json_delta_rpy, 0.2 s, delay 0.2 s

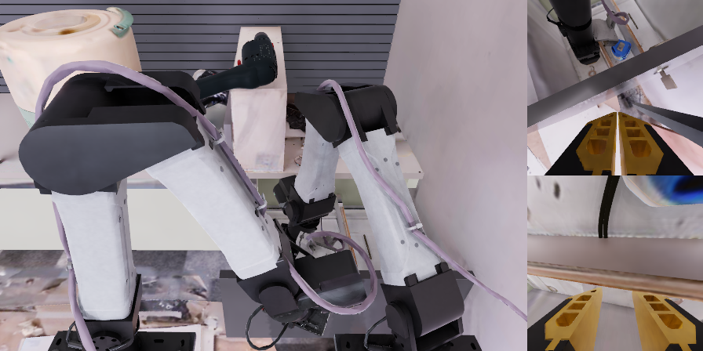R 327 -46 -172, 20 19 -96, -98 1 -20, 38. L 113 -66 -23, 51 -22 -83, -42 -91 -2, 0. Camera -253 -2 544, 79 1 -62, 1 -100 0

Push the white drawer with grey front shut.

{"right": {"position": {"x": 0.8, "y": 0.1, "z": 3.5}, "rotation": {"roll": 0.1, "pitch": -0.2, "yaw": 0.0}, "grip": 0.39}}
